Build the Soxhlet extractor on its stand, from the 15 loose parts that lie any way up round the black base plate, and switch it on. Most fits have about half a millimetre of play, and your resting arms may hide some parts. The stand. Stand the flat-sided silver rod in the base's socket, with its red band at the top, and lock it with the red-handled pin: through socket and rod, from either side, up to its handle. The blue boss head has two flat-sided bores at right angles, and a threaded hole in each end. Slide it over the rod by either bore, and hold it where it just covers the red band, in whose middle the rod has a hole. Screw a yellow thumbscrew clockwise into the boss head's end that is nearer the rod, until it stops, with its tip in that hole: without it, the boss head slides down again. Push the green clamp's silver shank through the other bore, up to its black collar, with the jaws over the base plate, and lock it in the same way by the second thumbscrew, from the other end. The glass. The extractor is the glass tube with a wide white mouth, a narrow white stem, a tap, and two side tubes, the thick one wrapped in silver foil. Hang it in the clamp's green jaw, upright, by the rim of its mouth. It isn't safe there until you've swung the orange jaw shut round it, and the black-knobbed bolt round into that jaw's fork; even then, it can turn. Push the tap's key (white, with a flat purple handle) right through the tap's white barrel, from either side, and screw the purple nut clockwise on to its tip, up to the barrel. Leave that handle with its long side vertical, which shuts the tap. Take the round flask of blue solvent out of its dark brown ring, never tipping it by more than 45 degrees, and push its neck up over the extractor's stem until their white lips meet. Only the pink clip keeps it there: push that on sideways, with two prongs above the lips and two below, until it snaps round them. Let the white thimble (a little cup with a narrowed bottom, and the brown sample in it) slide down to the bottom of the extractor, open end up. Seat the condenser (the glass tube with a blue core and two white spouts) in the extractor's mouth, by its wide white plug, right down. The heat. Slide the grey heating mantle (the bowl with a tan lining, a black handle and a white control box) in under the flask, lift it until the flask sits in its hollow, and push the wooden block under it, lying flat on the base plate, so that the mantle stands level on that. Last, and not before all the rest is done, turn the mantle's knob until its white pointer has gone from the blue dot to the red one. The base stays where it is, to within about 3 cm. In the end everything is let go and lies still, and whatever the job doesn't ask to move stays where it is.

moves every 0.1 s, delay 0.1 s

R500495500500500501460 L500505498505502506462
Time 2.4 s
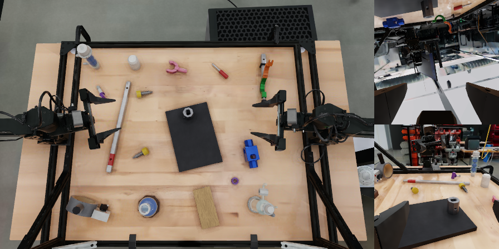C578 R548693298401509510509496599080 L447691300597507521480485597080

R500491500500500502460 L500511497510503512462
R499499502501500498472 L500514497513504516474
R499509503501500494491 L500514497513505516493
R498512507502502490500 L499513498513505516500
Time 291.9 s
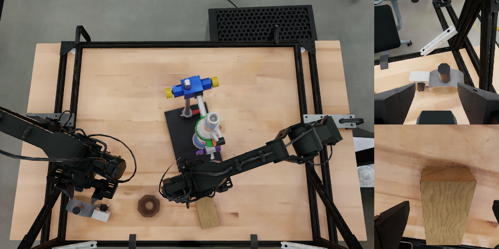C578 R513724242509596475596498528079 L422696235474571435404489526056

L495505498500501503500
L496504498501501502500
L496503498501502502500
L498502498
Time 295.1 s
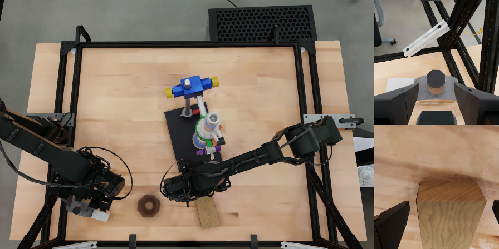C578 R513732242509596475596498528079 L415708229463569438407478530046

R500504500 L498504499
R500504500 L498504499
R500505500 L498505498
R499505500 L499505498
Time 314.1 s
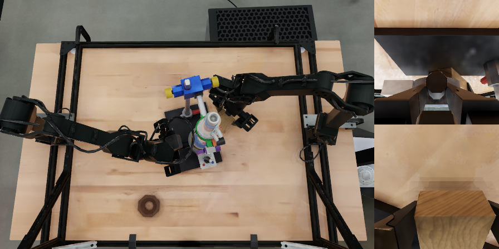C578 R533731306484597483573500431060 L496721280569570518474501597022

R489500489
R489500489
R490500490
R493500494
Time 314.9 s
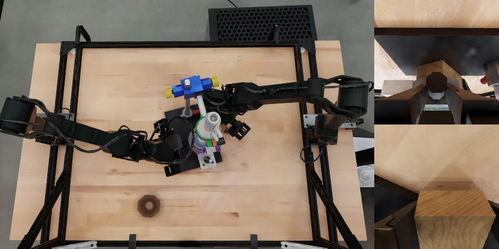C578 R527731299484597483573500431060 L496721280569570518474501597022

R497500497
R496500497
R496500497499500501490
R496500497
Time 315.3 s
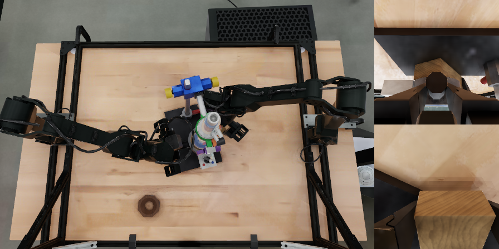C578 R526732298484597483573500431060 L496721280569570518474501597022

R498500498
hold
hold
hold
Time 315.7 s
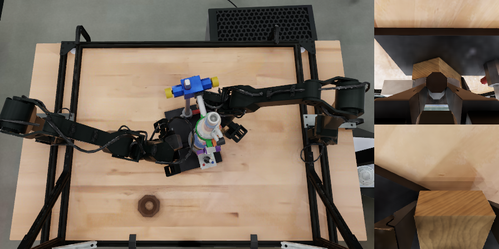C578 R525732298483597482573500431060 L496721280569570518474501597022

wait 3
R500500500501500500518 L500502500
R500500500501500500518 L499504500500500501490
R501500500500500500516 L500503501
L500502500
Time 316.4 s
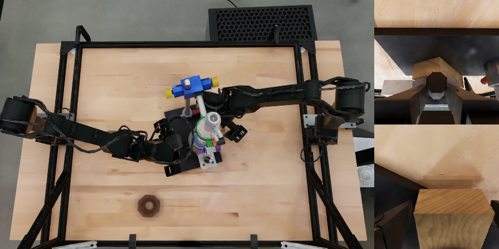C578 R525731298483597482573500432076 L496722280569570518474501597022

R505500504
R508499508
R510498509
R506499505
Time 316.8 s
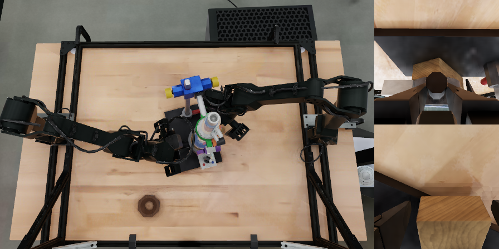C578 R527731300483597483572500431077 L496722280569570518474501597022

R505499505
R507499506
R508499507
R507499506
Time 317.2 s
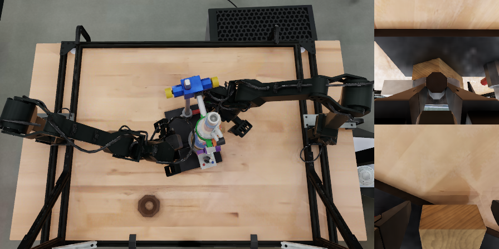C578 R530730303483597482572500431077 L496722280569570518474501597022

R505499504
R504499504
R504499504
R505499504
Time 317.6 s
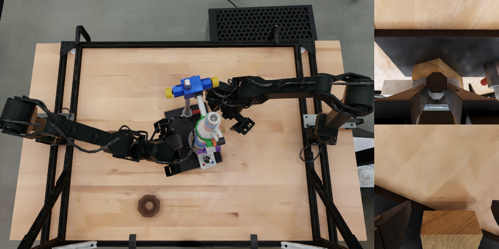C578 R531730304483597482572500431077 L496722280569570518474501597022

R504499503
R504500504
R504500504
R504499503
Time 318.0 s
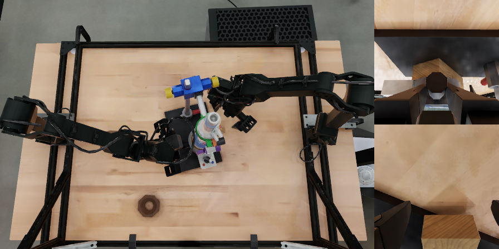C578 R533730306483597482572500431077 L496722280569570518474501597022

R503499502
R503499503
R504500503
R504500503
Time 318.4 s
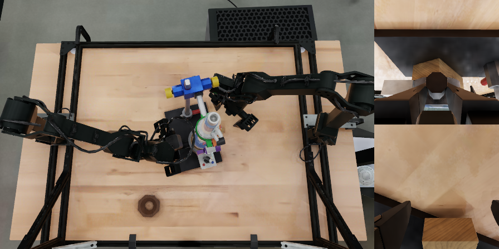C578 R534729307483597482572500431077 L496722280569570518474501597022

R503499503
R503499504
R504500503500500499500
R502500502
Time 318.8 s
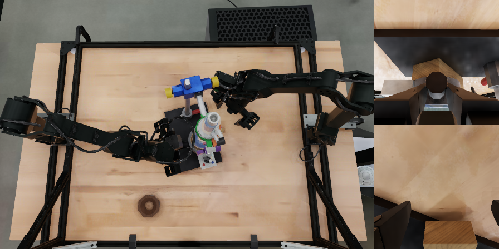C578 R536729309483597482572500431077 L496722280569570518474501597022

hold
hold
hold
hold
R506498499501500500460 L500500500500500500522
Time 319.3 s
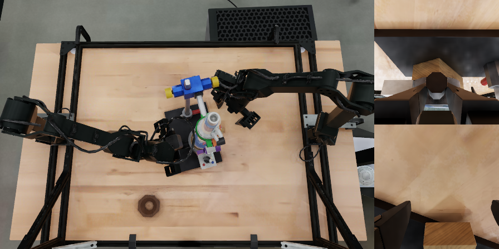C578 R536729309484597482572499431077 L496722280569570518474501597022

R511496497501501501460 L499500500500500500522
R513496496501502501460 L500500500500500500519
R511496493504500501460 L497501500
R509496492507497502467 L495499499
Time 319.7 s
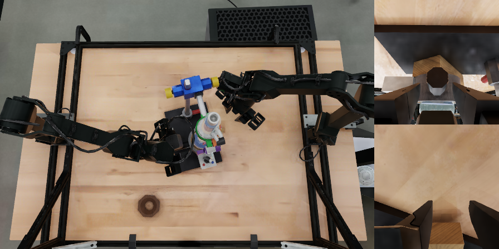C578 R540727307482597484572502430017 L497721280570570518474501596042

R508495489509495503484 L492494498
R506495488510494503500 L490492498
R506496488510493503500 L489492498
R504495488510493504500 L489492498
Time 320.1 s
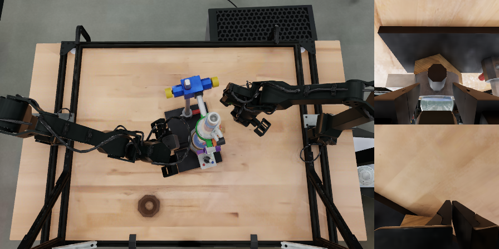C578 R542726303479598494576512437000 L494718279570570518474501597042

R503494488510493504500 L489492498
R502494488511493505500 L489492497
R501494488511492505500 L489492498
R500494488510493506500 L489491499
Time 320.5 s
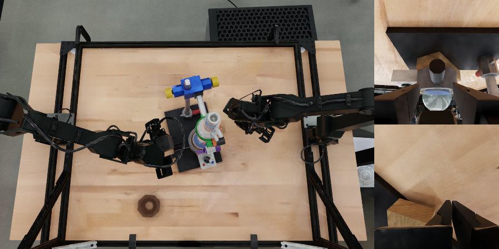C578 R544723298472596508582528450000 L489714278570569518474501597042

R499493488510493507500 L489491498
R498493488510493507500 L489492498
R497492488509493508500 L489492498
R496492488509494508500 L489492498
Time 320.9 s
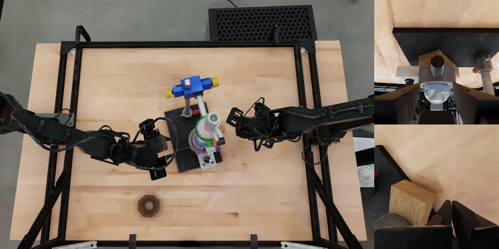C578 R543720293462591517583542463000 L485710277570569518474501597042

R495493488508495508500 L489491498
R493494489507495509500 L489492498
R493494490507496509500 L490492498
R492494489506496509500 L489492497
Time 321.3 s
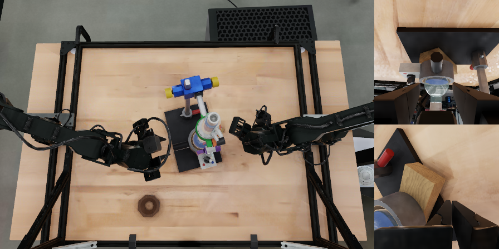C578 R540718289449583523579555474000 L481706276570569518474501597042

R491494489505497509500 L489491498
R491495490504497508500 L489492498
R490495490504498508500 L494495499
R490496491504499508500 L498499499
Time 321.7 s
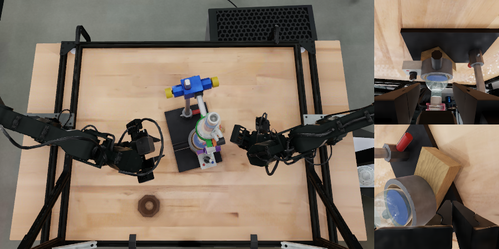C578 R537716285440576525574564481000 L478702275570569518474501597042

R490496490503499509500
R490497490503499509500
R490497490503499509500
R489497491502500508500
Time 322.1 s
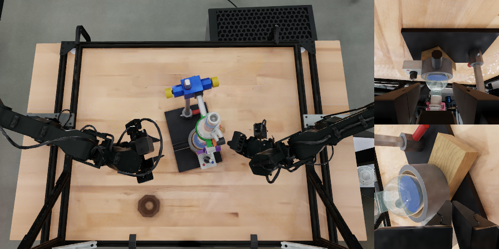C578 R532714281430566528565575486000 L478702275570569518474501597042

R490498492501500507500
R491499492501500507500
R492499493501501507500
R493499494501501506500
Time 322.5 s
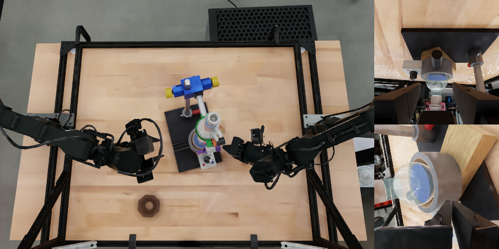C578 R528714278424558529557581488000 L478702275570569518474501597042

R493500495501501505500
R494501495500501504500
R494501496500501504500
R495501496500501504500
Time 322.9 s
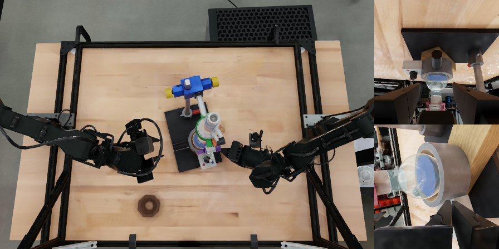C578 R526714276421553530552585488000 L478702275570569518474501597042

R495500496500500504500
R496501497500500503500
R497501498500501503500
R497502498
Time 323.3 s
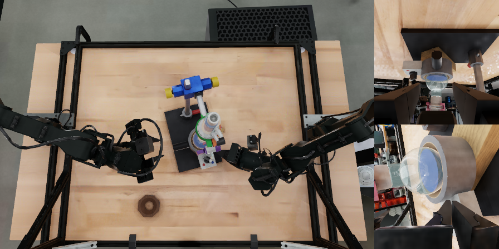C578 R524714275418549531547587487000 L478702275570570518474501597042

R496501498500500502500
R496501497
R497502497500501502500
R496502498
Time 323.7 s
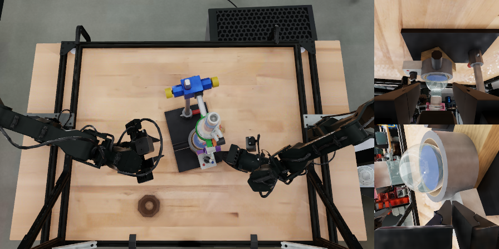C578 R522715274417547531545588487000 L478702275570570518474501597042

R496502498500501502500
R496503498500500502500
R496502497500500503500
R497501498
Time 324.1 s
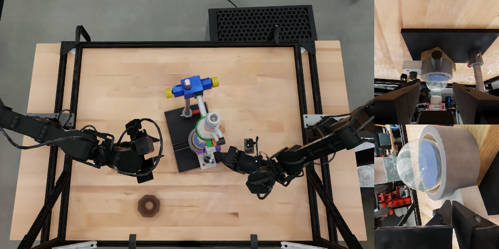C578 R521716273416544532542590487000 L478702275570570518474501597042

hold
hold
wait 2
R498500495
R495500490
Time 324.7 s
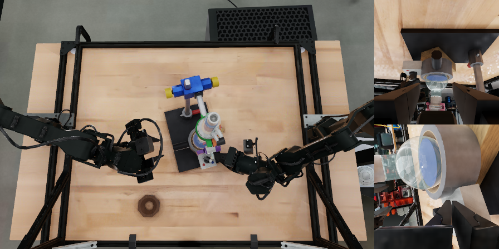C578 R520716272416543532541590487000 L478702275570570518474501597042

R495500487
R497500487
R495500488
R493499489
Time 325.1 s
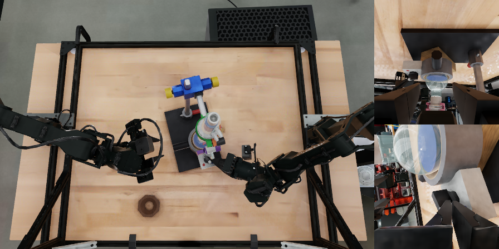C578 R518716267416543532541590487000 L478702275570570518474501597042

R490499492
R488499495
R493490498
R499481500
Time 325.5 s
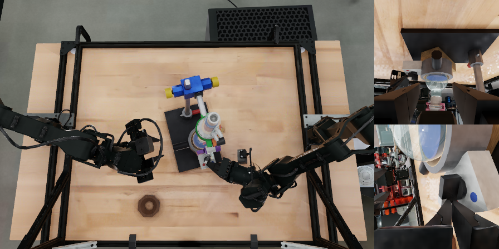C578 R515716265416543532541590487000 L478702275570570518474501597042

R502480501
R502484500
R501491500
R501497500
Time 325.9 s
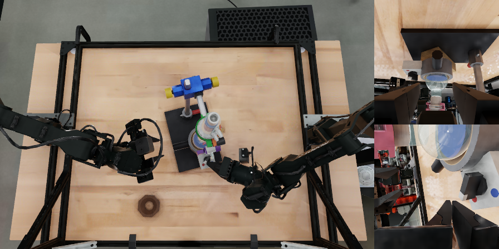C578 R515709265416543532541590487000 L478702275570570518474501597042

hold
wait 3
R513493495499501500540
R526489490500501499540
R528488490500501499531
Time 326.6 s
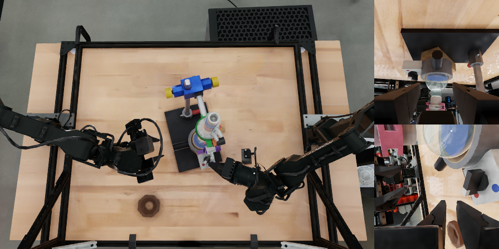C578 R518707263416543532541590487019 L478702275570570518474501597042

R529489490500500499511
R530488489
R529489489499501499500
R518493493
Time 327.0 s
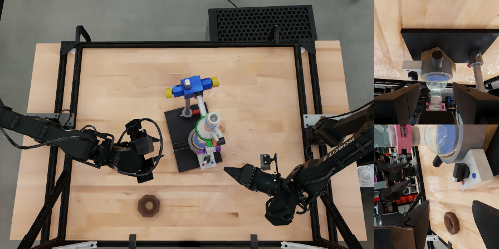C578 R530702259416544532542590487040 L478702275569570518474501597042

R514493495
R514493495
R514493494501499500500
R511495496
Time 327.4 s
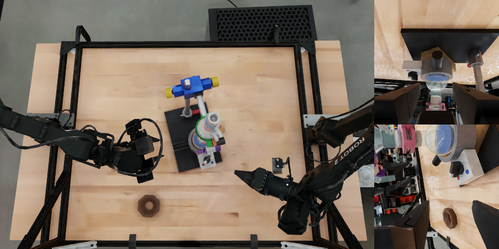C578 R537699257417544533542590486040 L478702275570570518474501597042

R509495496
R508496497
R506498498
R504498498
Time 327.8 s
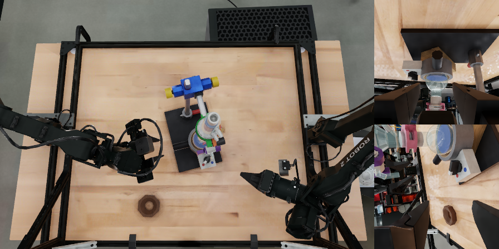C578 R541697255416544532542590487040 L478702275570570518474501597042

R504497498500499501500
R504497498
R504498498
R503498499
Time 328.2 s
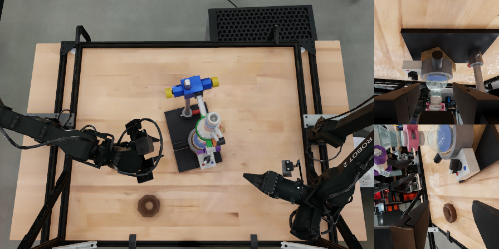C578 R542696255416543532542590488040 L478702275570570518474501597042

R502499500
hold
hold
hold
